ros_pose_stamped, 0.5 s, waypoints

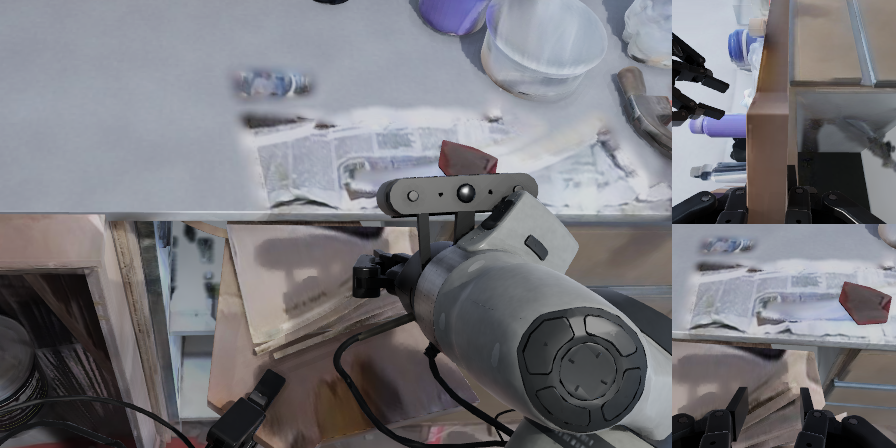R 119 -179 56, 65 4 -76, 6 -100 0, 44. L 24 -50 -39, 82 -58 0, 0 0 -100, 23. Camera -250 -2 696, 53 -15 -83, -8 -99 13
right_pose: {position: {x: 0.1186, y: -0.1789, z: 0.0557}, orientation: {x: -0.937, y: -0.027, z: -0.347, w: 0.012}}
right_gripper: {position: 0.0445}
left_pose: {position: {x: 0.0237, y: -0.0501, z: -0.0394}, orientation: {x: -0.326, y: 0.628, z: -0.628, w: 0.324}}
left_gripper: {position: 0.0230}

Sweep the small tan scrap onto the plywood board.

right_pose: {position: {x: 0.2144, y: -0.2415, z: 0.0490}, orientation: {x: -0.944, y: 0.076, z: -0.321, w: -0.023}}
right_gripper: {position: 0.0424}
left_pose: {position: {x: 0.0238, y: -0.0738, z: -0.0426}, orientation: {x: -0.327, y: 0.628, z: -0.628, w: 0.324}}
left_gripper: {position: 0.0002}
